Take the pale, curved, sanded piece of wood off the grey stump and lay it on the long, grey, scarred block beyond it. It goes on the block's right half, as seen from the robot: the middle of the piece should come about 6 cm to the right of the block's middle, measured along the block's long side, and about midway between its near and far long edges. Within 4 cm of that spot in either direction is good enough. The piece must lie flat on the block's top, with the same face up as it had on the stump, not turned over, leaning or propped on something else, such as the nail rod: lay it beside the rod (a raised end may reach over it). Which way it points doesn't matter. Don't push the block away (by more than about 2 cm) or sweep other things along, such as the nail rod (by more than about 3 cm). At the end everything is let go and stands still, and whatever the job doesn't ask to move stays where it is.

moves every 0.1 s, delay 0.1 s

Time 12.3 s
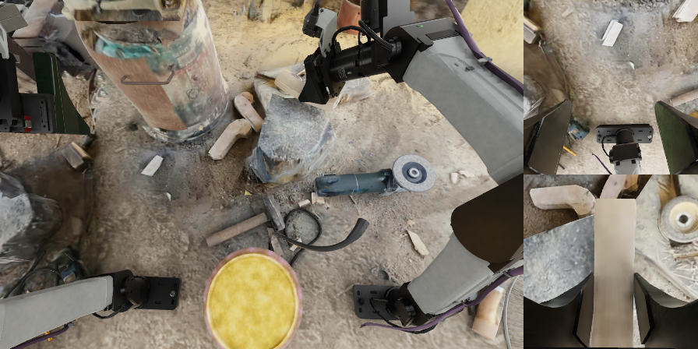C570 R524607345430560539556512582039 L412577300503588548600499495087

R529473543513533499490
R529473542513533499490
R529471542513533499490
R529470542513533499490
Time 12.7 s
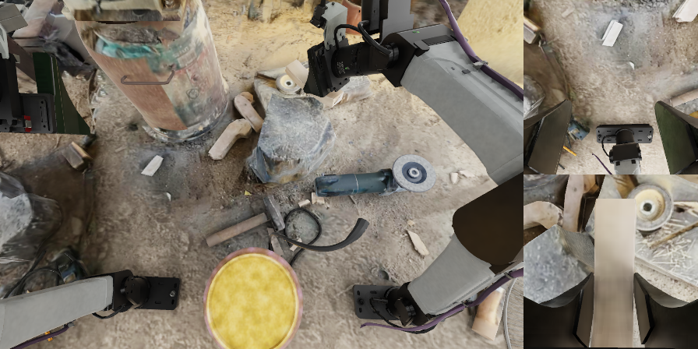C570 R530608353445562555576510565039 L412577300503588548600499495087

R529471541513533498490
R531476544513534498490
R531481548513534498490
R530492551513531499490
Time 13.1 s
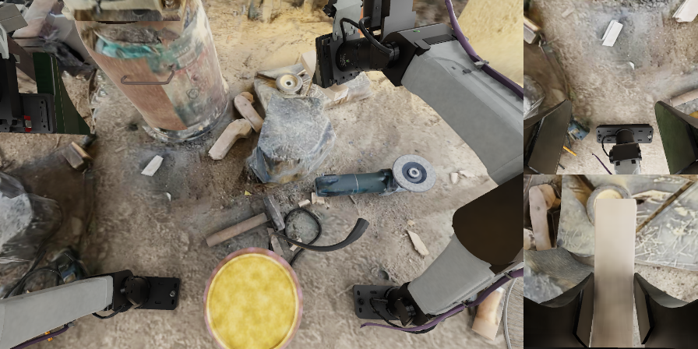C570 R537607359463563569590507542039 L412577300503588548600499495087

R529506552511529498490
R529513548510525498490
R530514548510524498490
R530510548512523498490
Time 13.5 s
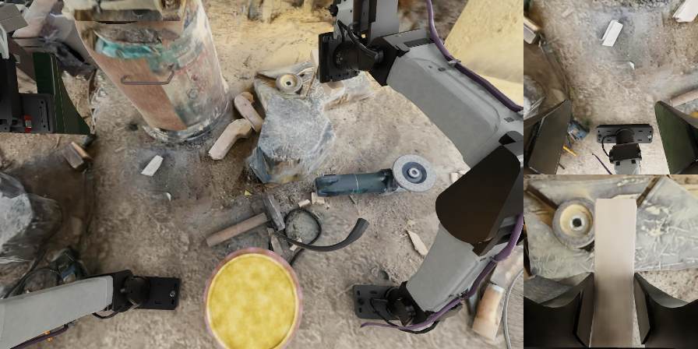C570 R542615367480564574597505522039 L412577300503588548600499495087

R530505548514522498490
R528497543514518498490
R528495540513517498490
R526492538513516498490
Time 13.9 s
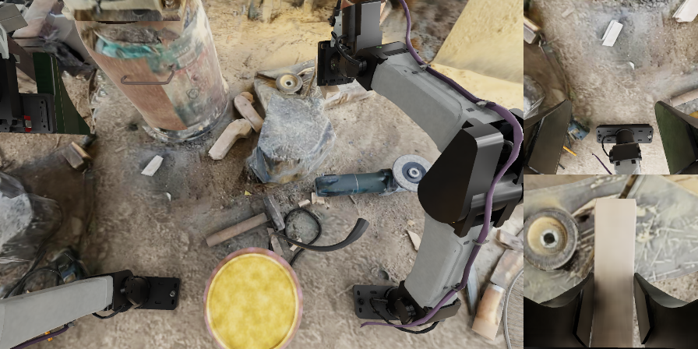C570 R546624373490565576599504510039 L412577300503588548600499495087

R524492537513515498490
R524494533512514498490
R523493531511513498490
R522491529511512498490
